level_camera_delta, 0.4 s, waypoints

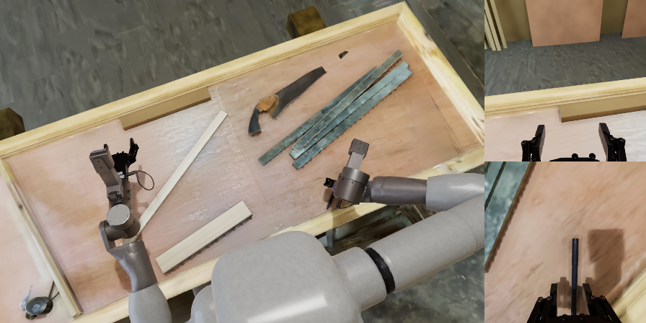R 302 1078 293, 10 96 26, 91 1 -42, 32. L -369 956 388, -21 27 94, 97 -3 23, 70. Camera 1124, 0 94 33, 100 0 0

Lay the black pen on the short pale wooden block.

R507503491497502500499
